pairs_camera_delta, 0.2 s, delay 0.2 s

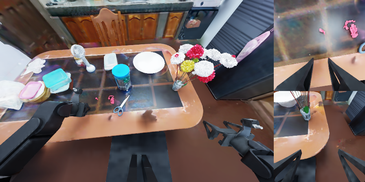R 390 160 379, 1 -37 93, 100 1 -1, 99. L -304 106 454, 2 21 98, 99 10 -5, 40. Base. Camera 509, 0 -50 -87

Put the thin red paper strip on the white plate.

R: grip=-1 | L: position x=+0 y=+0 z=+0 grip=-1 | base forward=+19 left=-4 turn_left=+0.0
